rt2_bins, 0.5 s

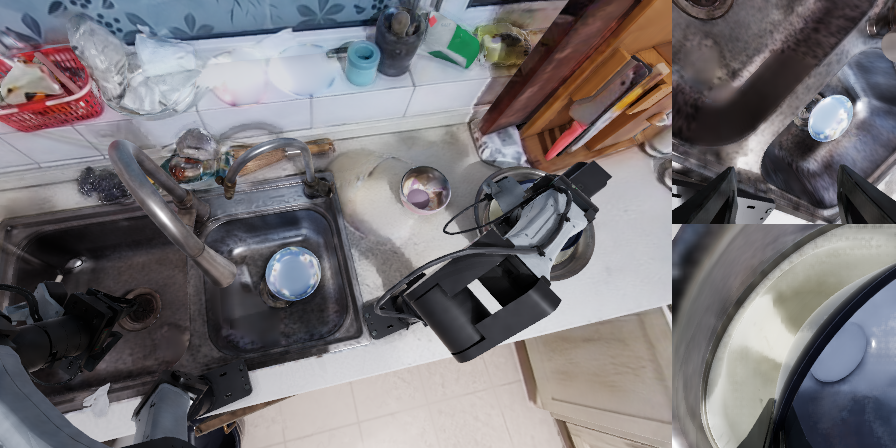R 65 -488 282, 5 -36 -93, 8 -93 36, 5. L 161 279 316, 21 -29 -93, 59 -72 36, 59. Camera -1 -2 907, 31 -20 -93, -37 -93 7

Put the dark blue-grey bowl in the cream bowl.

0 125 134 111 137 127 128 255 128 128 128 128 128 128 99
